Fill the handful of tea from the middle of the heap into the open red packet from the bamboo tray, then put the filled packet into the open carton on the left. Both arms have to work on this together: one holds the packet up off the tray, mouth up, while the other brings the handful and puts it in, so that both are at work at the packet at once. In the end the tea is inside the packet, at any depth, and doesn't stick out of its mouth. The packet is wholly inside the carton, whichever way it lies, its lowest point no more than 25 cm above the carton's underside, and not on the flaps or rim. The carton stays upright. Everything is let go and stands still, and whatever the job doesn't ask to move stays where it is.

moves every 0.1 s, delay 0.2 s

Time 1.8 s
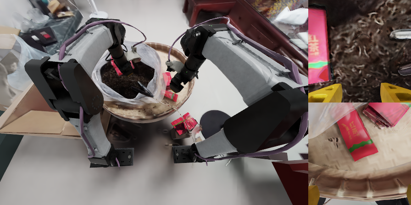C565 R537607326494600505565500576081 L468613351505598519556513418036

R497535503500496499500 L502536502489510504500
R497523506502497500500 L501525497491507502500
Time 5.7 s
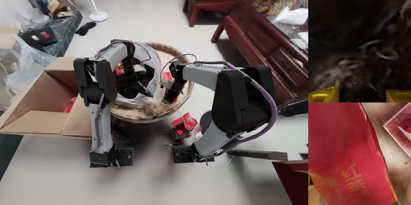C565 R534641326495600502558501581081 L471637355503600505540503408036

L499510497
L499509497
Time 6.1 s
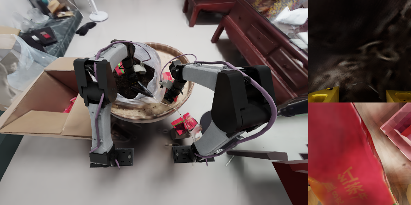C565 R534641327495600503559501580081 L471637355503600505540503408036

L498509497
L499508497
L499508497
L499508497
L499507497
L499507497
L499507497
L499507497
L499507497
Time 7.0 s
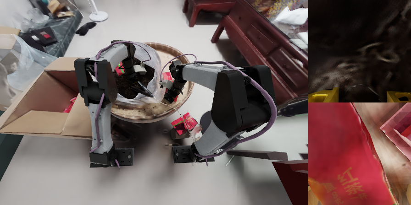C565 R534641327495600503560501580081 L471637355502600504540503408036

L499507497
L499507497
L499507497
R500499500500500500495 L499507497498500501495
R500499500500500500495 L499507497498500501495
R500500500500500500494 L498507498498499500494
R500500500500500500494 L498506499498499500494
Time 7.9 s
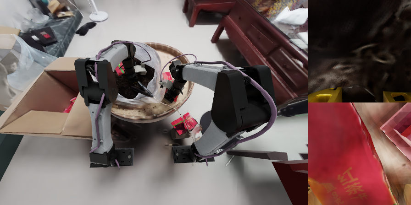C565 R534641327495600503560501580075 L471637354503600503539502408029

R500500500500500500494 L497506501499499501494
R500500500500500500494 L497506501499499501494
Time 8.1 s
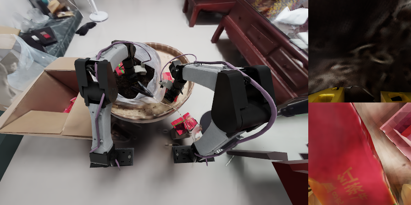C565 R534641327495600503560501580071 L471637354503600503539502408026

R500500500500500500494 L497506501499499501494
R500500500500500500494 L497506502499499501494
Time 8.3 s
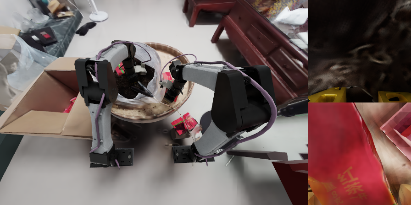C565 R534641327495600503560501580066 L471637354503600503539501408022

R500500500500500500494 L497506502499499501494
R500500500500500500494 L497506502500499501495
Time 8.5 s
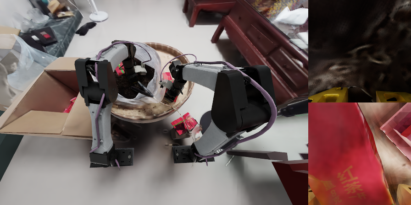C565 R534641327495600503560501580063 L471637354503600503539501408020

R500500500500500500494 L496506502500499501495
R500500500500500500495 L496506502500499501507
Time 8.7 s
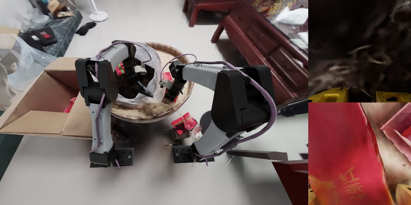C565 R534641327495600503560501580061 L471638354503600502539501408020

R501500500500500499507 L496506501
L496506501
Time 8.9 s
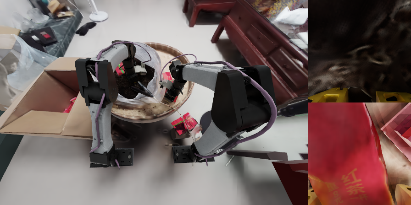C565 R534641327494600502559501580060 L471638354503600502539501408020

L497505500
L497505500
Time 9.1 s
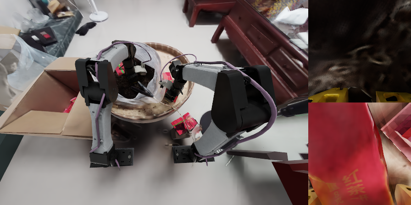C565 R534641327495600502559501580059 L471638354503600502539501408020

L496505500
L496505500
L497505500
L497505500
L496505500
L496505500
L497505500
L497505501
L497505500
L496505500
L497505500
L497505501
R500489500500500500505 L497501501500499501505
R499479501 L496497501
R497465501501500501500 L497491501
R495453502502500503505 L497485502
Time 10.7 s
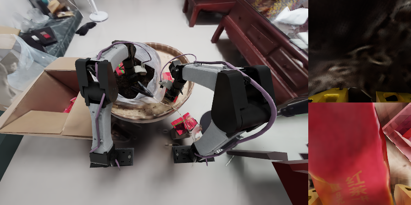C565 R534640326495600502559501580058 L471638354503600502539501408020

R494449500502499503500 L497481502501499500500
R488447500506497510500 L497471501504500499500
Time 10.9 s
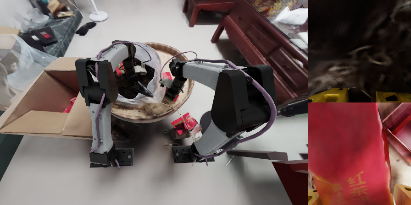C565 R534637327496600501559501580057 L471638354503600502539501408020

R482449500509494516500 L497461500506502497500
R477457499511491521500 L497453498508505494500
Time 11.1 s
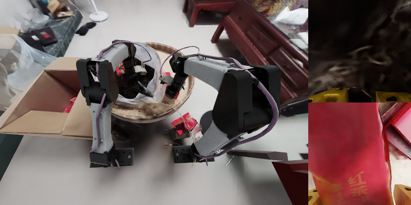C565 R534631328496600503559500580057 L471638354503600501539500408020

R473462502513489524500 L497445496510508491500
R472468505514489526500 L496437494512509489500
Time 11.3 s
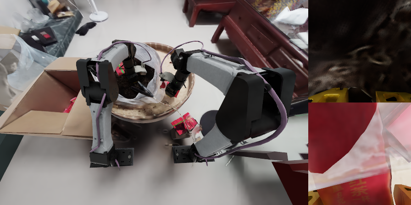C565 R532625328490599506558501582057 L471637354503600501538500408020

R472472506515489527500 L496431494513510488500
R471474508516488528500 L497431495514510488500
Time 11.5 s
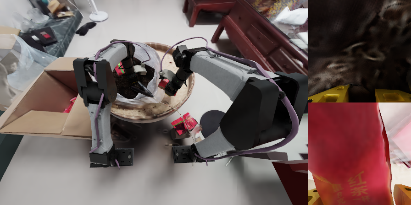C565 R528620328481598509554503584057 L471635353507600502535500406020

R470472509518488528500 L503434496514512486500
R469471511519488529500 L509438493514513486500
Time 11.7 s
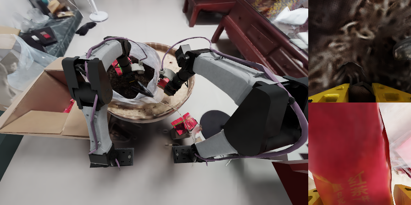C565 R525619328470595512551505586057 L469630352511599505532502405020

R468470512520488529500 L511439492514513485500
R468470512520487529500 L512438490514513485500
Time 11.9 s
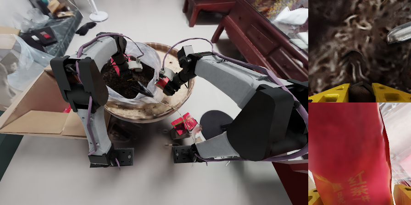C565 R522617328459590515547506588057 L468625351516598508528504404020

R468470512521487529500 L513437491515513484500
R468470511521487529500 L514437487514513484500
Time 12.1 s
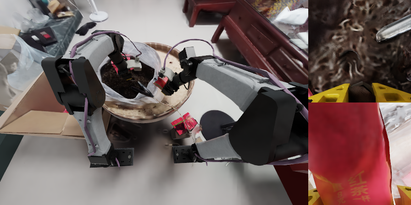C565 R518616329449584518542506590057 L469621350522597510523504403020

R469470511522488529500 L516438484514513484500
R469470511523488529500 L517440480513514484500
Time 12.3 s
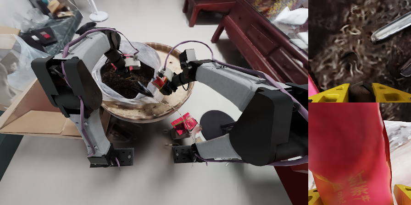C565 R514615330439577520538506592057 L469617349528595512518507402020

R469471511523488530500 L519441478513514484500
R469472511522488530500 L520442475512514484500
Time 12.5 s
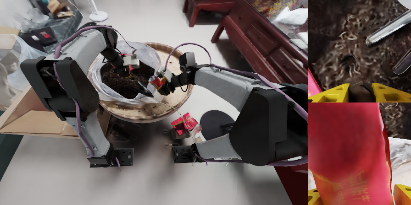C565 R510615331430568522533504594057 L470613347534593513513509401020

R469475510521487530500 L522442473512514484500
R469479509520487529500 L523443470511514484500
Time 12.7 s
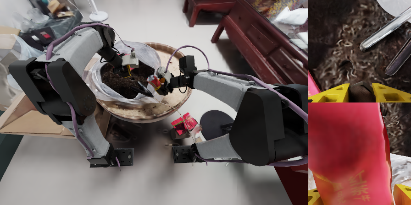C565 R506613332422558524530500595057 L472610345540591513508511401020

R470480507520487528500 L524444468511514484500
R477476504518489522500 L519451475510510486500
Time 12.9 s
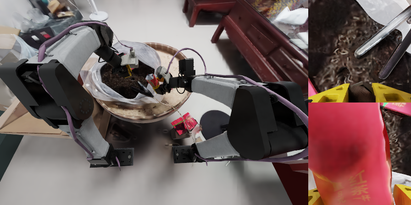C565 R503613334415546525527497596057 L474606341546588513503513401020

R479473502518489521500 L518453476510509487500
R482472501518490519500 L517455478509508488500
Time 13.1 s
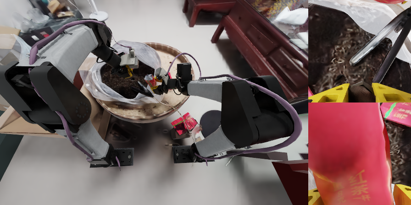C565 R499614335410536524524495597057 L476603338551585512498515401020

R482478499516490518500 L517455477509508488500
R486481496513491514500 L515457480509507490500
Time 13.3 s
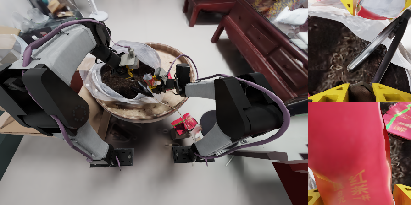C565 R497612336407527524522491597057 L478601336554583511495516401020

R489480495512492512500 L514458481509506490500
R491479495512493511500 L513460482508506491500
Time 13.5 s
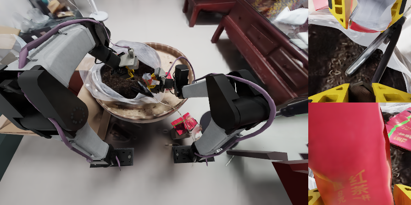C565 R495612337404519522520489597057 L479599334557581510492517402020

R491483494511493510500 L513461482508506491500
R491487494510493509500 L513461483508505491500
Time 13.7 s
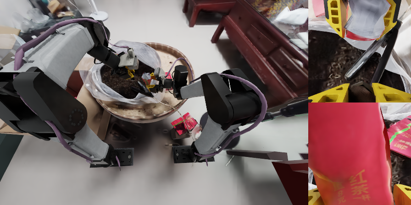C565 R493610337403514521519487597057 L480598333559580510491519402020

R492486494509494508500 L512461483508505491500
R493485494510494508500 L512461483508504492500
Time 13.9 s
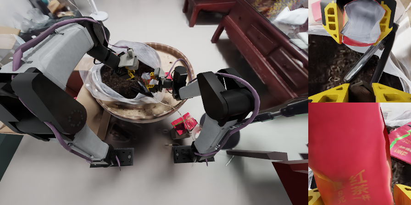C565 R492610337402510520518486597057 L481597332561579509489519402020

R493484495510495508500 L512462483507504492500
R495484496509495506500 L511464485507503493500
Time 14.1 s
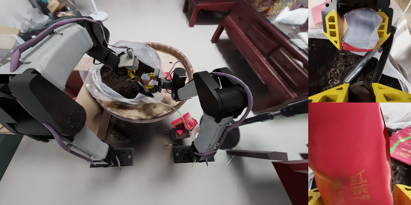C565 R491611337402507518517485597057 L481596331562578508488520403020

R496484496509496505500 L509465487507503493500
R498485496508496503500 L508467488507502494500
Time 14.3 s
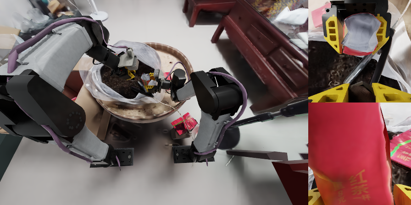C565 R491610337402504518517484597057 L482595330563577508487520403020

R498489496506497502500 L507467488507502494500
R498491496506497502500 L508467489507502494500
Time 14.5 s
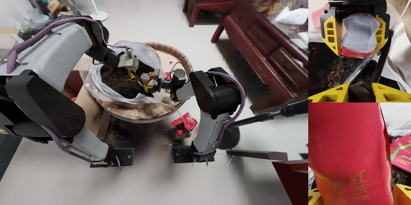C565 R490609337401502517516483597057 L482595330563577508487521403020

R498491496505497502500 L507467489507502494500
R498492497505497501500 L507469490506501495500
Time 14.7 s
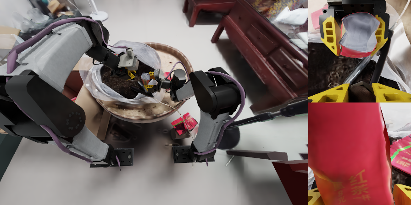C565 R490609337401501517516482597057 L482595329564577508487521403020

R499495498503498501500 L504477493505501496500
R499498499 L503486498503500498500
